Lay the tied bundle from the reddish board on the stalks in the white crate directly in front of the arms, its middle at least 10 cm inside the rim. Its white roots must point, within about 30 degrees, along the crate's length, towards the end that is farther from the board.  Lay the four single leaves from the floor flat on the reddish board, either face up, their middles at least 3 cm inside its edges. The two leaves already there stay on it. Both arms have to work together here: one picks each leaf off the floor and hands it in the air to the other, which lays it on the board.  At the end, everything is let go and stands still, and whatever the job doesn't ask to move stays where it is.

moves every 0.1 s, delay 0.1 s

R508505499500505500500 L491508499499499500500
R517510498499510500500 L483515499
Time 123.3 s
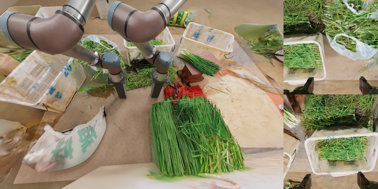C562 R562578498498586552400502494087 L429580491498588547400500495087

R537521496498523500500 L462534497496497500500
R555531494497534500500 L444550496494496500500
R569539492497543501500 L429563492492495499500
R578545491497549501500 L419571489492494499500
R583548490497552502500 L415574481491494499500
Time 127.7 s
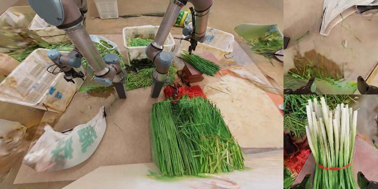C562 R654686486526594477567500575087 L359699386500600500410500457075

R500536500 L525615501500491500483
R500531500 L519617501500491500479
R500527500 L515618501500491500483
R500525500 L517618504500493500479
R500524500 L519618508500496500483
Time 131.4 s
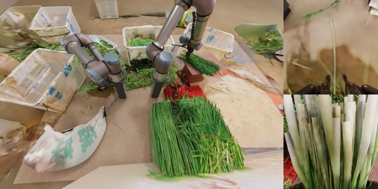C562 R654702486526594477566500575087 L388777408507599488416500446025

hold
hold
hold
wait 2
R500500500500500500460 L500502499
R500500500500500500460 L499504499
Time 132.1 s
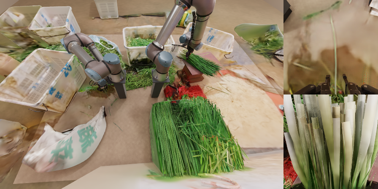C562 R654702486526594477566500575087 L389777408507599488416500446025

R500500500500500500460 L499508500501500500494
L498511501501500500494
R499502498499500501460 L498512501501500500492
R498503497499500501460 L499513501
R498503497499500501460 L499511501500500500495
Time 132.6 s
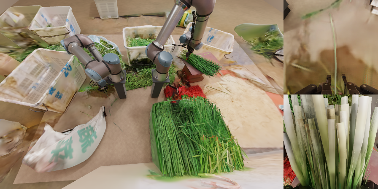C562 R654701486527594478565499576075 L389779408508599488416500446019

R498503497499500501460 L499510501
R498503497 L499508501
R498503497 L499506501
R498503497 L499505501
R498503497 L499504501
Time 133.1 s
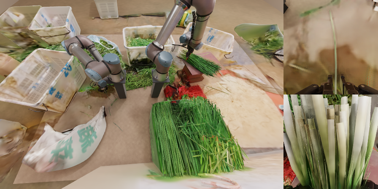C562 R654701486527594478565499576075 L389782408508599488416500446017

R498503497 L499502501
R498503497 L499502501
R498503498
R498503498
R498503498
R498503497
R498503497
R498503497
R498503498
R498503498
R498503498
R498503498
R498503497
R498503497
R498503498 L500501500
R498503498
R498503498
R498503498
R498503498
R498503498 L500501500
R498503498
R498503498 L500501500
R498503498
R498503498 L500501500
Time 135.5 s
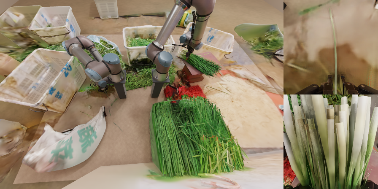C562 R654701486527594478565499576075 L389783408508599488416500446017

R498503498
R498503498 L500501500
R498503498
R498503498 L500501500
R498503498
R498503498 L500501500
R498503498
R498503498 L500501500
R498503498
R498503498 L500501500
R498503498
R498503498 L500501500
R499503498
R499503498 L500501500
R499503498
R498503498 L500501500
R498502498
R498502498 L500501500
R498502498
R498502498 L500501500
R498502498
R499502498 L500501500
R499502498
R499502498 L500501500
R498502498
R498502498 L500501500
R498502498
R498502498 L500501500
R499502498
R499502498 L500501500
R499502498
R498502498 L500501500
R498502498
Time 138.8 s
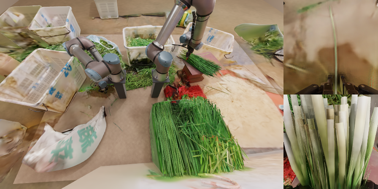C562 R654701486526594478565499576075 L389785408508599488416500446017

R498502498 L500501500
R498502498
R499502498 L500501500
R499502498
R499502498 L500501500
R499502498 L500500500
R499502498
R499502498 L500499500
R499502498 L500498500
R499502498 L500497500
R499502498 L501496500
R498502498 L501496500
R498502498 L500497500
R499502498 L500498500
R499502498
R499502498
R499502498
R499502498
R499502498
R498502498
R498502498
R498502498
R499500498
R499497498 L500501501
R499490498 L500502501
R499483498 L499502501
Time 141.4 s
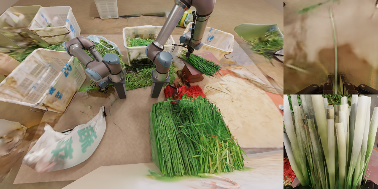C562 R654701486526594478565500576075 L389784408508599488416500446017

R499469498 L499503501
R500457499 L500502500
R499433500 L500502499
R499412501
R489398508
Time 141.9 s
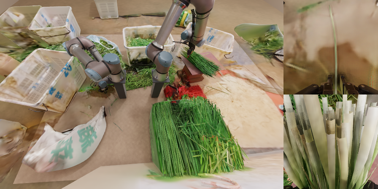C562 R653689486525594477566501576075 L389785408507599488416500446017

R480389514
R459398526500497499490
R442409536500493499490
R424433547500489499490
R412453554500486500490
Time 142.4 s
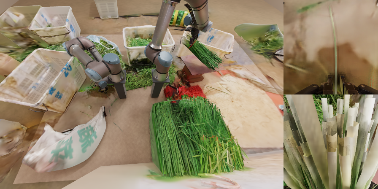C562 R643659493526594478563500578075 L389785408508599488416500446017

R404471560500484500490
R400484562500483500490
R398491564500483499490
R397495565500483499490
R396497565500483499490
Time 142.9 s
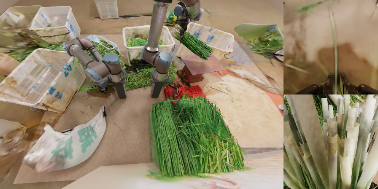C562 R614652511530594483549500587075 L389785408508599488416500446017

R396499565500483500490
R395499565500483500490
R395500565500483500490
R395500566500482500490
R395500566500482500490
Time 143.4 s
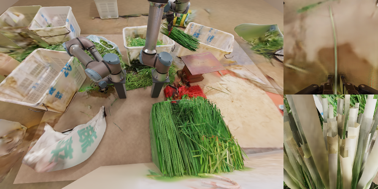C562 R582652531532594489533500595075 L389785408508599488416500446017

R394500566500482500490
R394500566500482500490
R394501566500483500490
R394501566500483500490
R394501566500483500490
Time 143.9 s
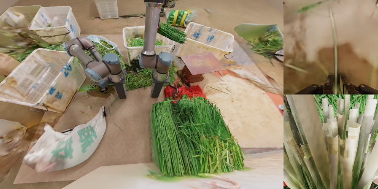C562 R551652552534594495515500599075 L389785408508599488416500446017

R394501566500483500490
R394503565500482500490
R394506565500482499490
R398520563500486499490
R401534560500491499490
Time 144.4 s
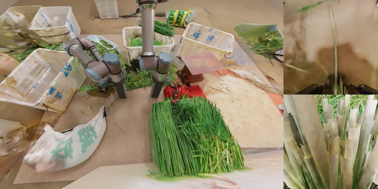C562 R519653572534594501497500600075 L389785408508599488416500446017

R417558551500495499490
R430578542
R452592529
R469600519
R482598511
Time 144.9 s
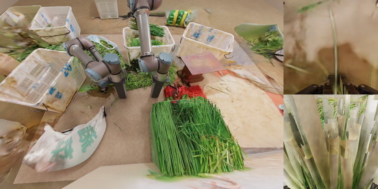C562 R497673585535594502492500600074 L389785408508599488416500446017

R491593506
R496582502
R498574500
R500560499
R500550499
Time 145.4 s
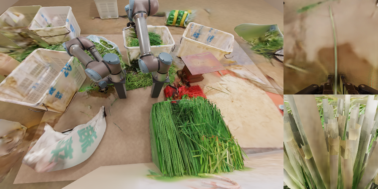C562 R495698586535594503492500600074 L389785408508599488416500446017

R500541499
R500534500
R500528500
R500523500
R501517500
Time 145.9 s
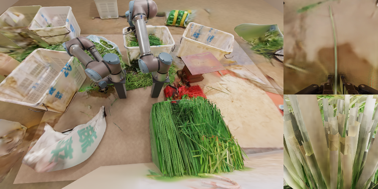C562 R495709586535594503492500600074 L389785408508599488416500446017

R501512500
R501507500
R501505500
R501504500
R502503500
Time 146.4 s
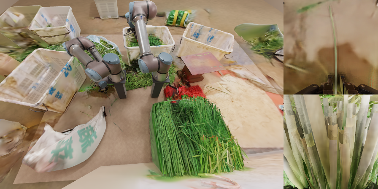C562 R495711586535594503492500600074 L389785408508599488416500446017

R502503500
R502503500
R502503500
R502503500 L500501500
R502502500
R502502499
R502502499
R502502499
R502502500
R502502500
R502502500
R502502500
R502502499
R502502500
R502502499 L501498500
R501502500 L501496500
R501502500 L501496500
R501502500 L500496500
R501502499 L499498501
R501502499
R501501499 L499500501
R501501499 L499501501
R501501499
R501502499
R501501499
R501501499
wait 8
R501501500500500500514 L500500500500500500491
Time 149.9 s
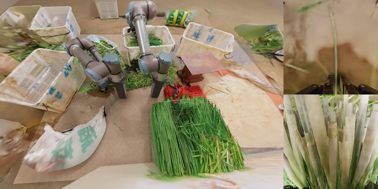C562 R495711586535594503492500600074 L389785408508599488416500446017

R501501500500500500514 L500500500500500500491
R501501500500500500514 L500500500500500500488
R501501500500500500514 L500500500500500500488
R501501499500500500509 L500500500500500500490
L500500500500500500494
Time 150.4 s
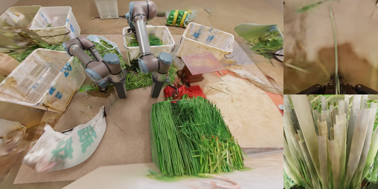C562 R495711586535594503492500600088 L389785408508599488416500446007

L500500500500501500493
L500500500500501500494
L500500500500501500495
L500500500500500500495
hold
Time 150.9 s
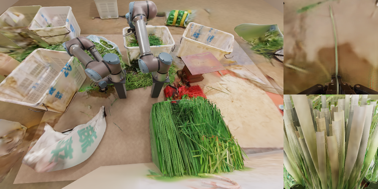C562 R495712586535594503492500600088 L389785408508599488415500447004

hold
R495489500 L500488499
R492479500 L499477499
R483454499 L489458482
R474431500 L477443465
R468414499 L466436444
R464403498 L457434429
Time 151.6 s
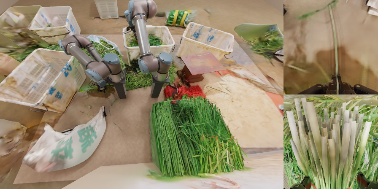C562 R491700586535594502492500600088 L385775403508599488416500446004

R474418489500501505500 L457426426
R484435479499501509500 L459419427
R497445457499503520490 L468406440
R507450437498505529490 L476397453
R514450421499506536482 L485388468
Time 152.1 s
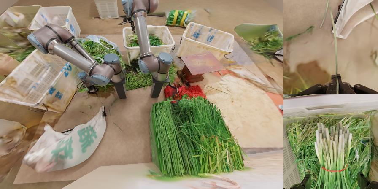C562 R486679579525597501494501600087 L373751383508599488416500446004

R516448411499507541483 L492384480
R517446406500508543485 L497381488500503500495
R517445403501508544485 L501380493500505500495
R517445402501508545485 L502380497500513500495
R517444402502508545486 L503379498500520500495
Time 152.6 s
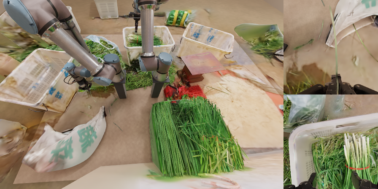C562 R492661549477597500502501600063 L370712379507599488413500451004

R517444402503508545485 L503380504500527500495
R516444402504508545486 L503380509500531500495
R511446402505508543485 L501382521500533500495
R505447401505508541486 L500385531500534500495
R484459408504506531485 L498392547500534500495
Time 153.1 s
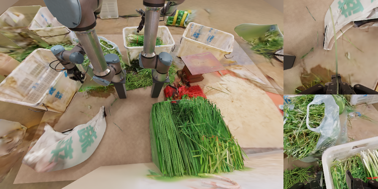C562 R496646522440579505509500600048 L369680382504599486403500476004

R463470415503504521485 L496399561500534500495
R454486439502503512490 L494414577500534500495
R451498460501501506490 L493426589500534500495
R463503477 L491443600500534500495
R475503488 L491456608500535500495
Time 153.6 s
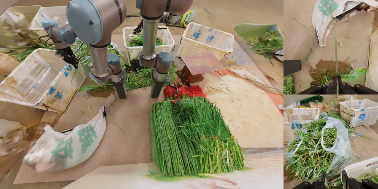C562 R485640502427567510513500599031 L367653403499599486401500512004

R486502494 L493469614500535500495
R493501497 L496479617500535500495
R497501499 L507485618500535500495
L517489618500534500495
L533492614500534500495
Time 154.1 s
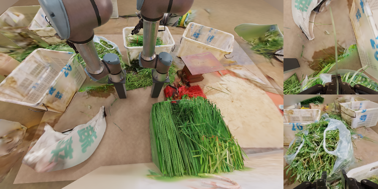C562 R482640500426567510513499599031 L366645438494599487412501547004

L546494610500534500495
L562496601500534500495
L574498594500535500495
L586500583500535500495
L594501574501535500495
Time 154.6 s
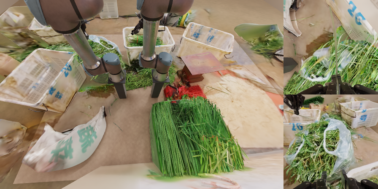C562 R482640500426567510513500599031 L382644469490599490434501575004

L601502564501534500495
L606503556500534500495
L611504548500534500495
L613505542500534500495
L615505538500534500495
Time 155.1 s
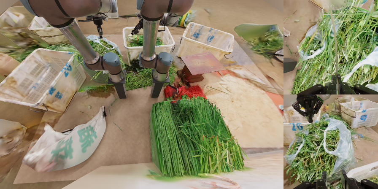C562 R482640500426567509513500599031 L413645487487599494465500594004

L616505536500534500495
L616506535500534500495
L616505535500535500495
L600504530500530500495
L583503524500525500495
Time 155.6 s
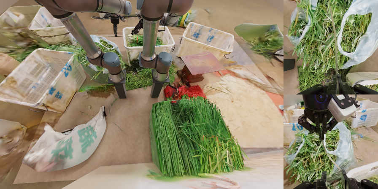C562 R482640500426567510513500599031 L447647498486599499500501600004

L556502516500517500495
L535501510500510500495
L519501505500505500495
L509500503
L504500501
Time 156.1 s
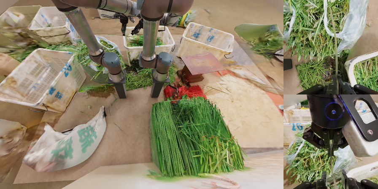C562 R482640501426567510513500599031 L461647502486599501514501599004

L502499501
hold
hold
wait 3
R492505501
R485510502
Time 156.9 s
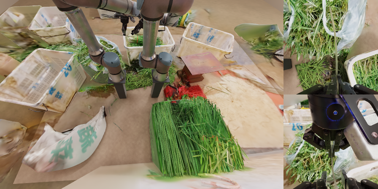C562 R482640501426567510513500599031 L462647503486599501514501599004

R475518504500500500491
R468524505499500500491
R473524504499500500491
R479523502
R488518501
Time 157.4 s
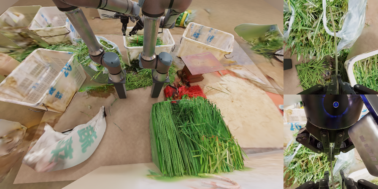C562 R475645502426567510513500599022 L462647503486599501514501599004

R493513500
R497509499
R499506499
R499504499500500500478
R500503499500500500478
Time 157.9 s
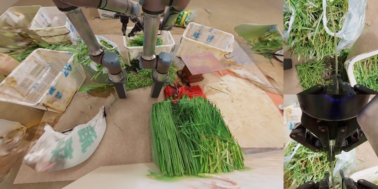C562 R473648502426567510513500599022 L461647503486599501514501599004

R500502499500500500478
hold
R500501500500501500490
R500501500500501500490
R500500500500501500490 L500501499500500500522
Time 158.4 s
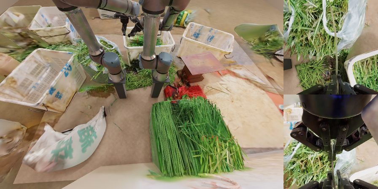C562 R473649502426567510513500599010 L461647503485599502514501599004

L500501499500500500522
L501501499500500500522
L501500500500500500522
R512500500 L491494500500500500516
R523500498500500500494 L481487500
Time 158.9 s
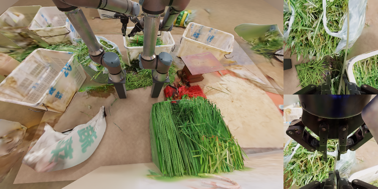C562 R473649502426567510513500599005 L461647502486599502514500599026

R551501495500500500495 L455475497
R575501493500500500495 L432465495
R594501490 L412467487500492499500
R606501489 L399472479500483499500
R612501487500498500495 L392483470500476499500
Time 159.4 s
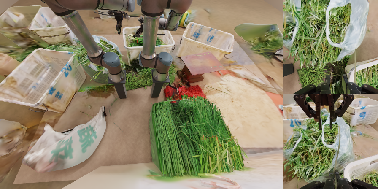C562 R496650500427568510514500599005 L440639500486599500508501600026

R614501486 L389491464500471499500
R616499486500496501495 L388498460501468499500
R616499486500495501495 L388502457500467499500
R616499486500494501495 L389504453500466499500
R617500486500493501495 L391504449501466499500
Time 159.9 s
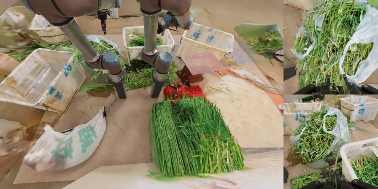C562 R528650497427568508510500599005 L410638490487599497479501598026

R617500486500493501495 L397506440501466499500
R618501486500493501495 L403507431501466499500
R618501485500494501495 L414508419500466499500
R618502485500494501495 L424508409500466499500
R618504485500494501495 L439508399500466500500
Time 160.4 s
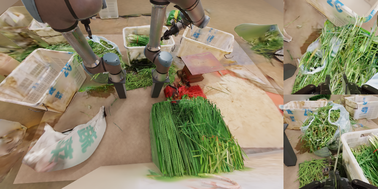C562 R563651494426567503503500600005 L381640470490599493446501584026

R618505484500494500495 L451509392501466500500
R618508483500493500495 L465509387501466500500
R617509482500493500495 L476510383501466500500
R617512481500493500495 L487510382501466499500
R617513480500494501495 L496510380501466499500
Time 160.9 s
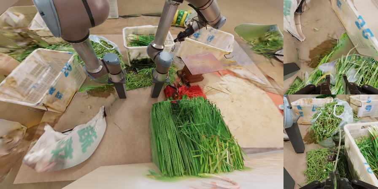C562 R602653489426567497496500600005 L368643433494599491418500557026

R616516479500494501495 L504510380501466499500
R616518477500494501495 L509509380501466500500
R615521475500494500495 L513510380501466500500
R614524474500493500495 L516510381501466500500
R613527472500493500495 L517514381501466500500
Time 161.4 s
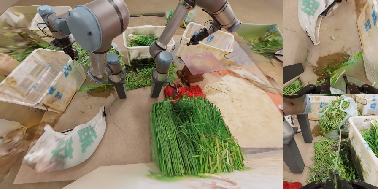C562 R634658483426567493490500600005 L369645400497599490404500528026

R611530471500493500495 L518518382501466500500
R610533469500494501495 L517529386501466500500
R609535468500494501495 L517539389501467500500
R608536467500496501495 L516555398501467500500
R607538467 L515568405501467500500
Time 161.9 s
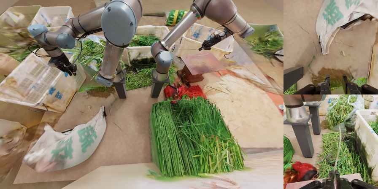C562 R667667474427567488484500599005 L373653366501600491400500493026

R604542467 L513583420501466500500
R601546468 L512595432501466500500
R589555472 L510605449501466500500
R577563476 L508611462501466500500
R558568483 L506616475501466501500
